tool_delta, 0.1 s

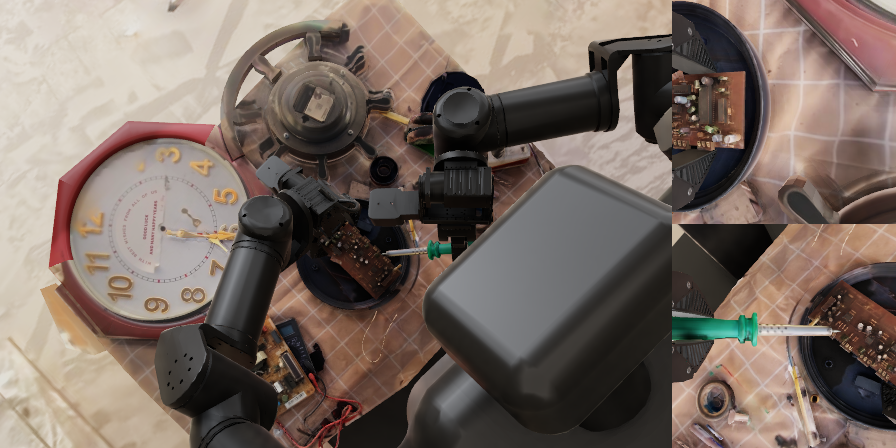R 212 1047 132, 22 95 -23, 8 22 97, 21. L 1 1164 168, 19 97 -17, 69 0 72, 72. Camera 1185, 0 99 16, 100 0 0

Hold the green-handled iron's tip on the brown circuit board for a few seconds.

R514498501502495489479 L500500500500500500473
